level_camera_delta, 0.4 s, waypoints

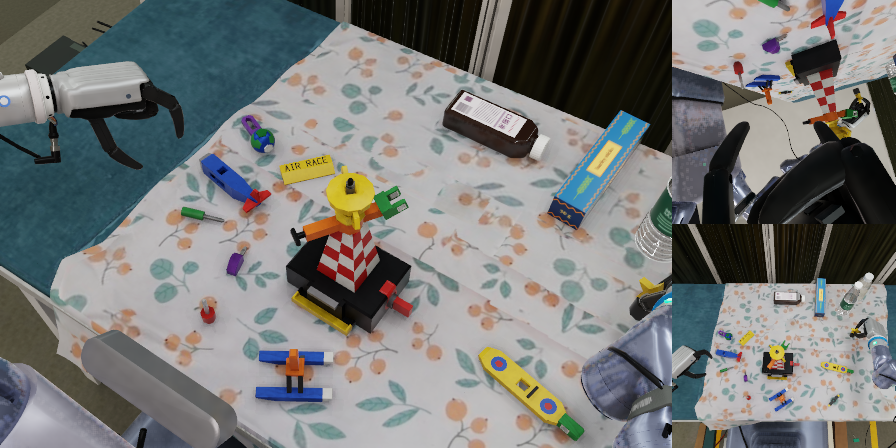R 374 721 400, -38 72 57, 85 2 53, 10, tips -35 79 126, -35 113 132, -33 84 80, -50 84 71, -68 90 65. L -228 672 589, 64 50 -58, 75 -24 62, 56, tips 47 52 130, 50 128 138, 39 83 80, 54 84 68, 70 91 59. Camera 822, 0 82 57, 100 0 0

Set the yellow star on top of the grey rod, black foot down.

R360426530497459504490t500500500r500500500 L580521467470492481507t500500500i500499500m500500500
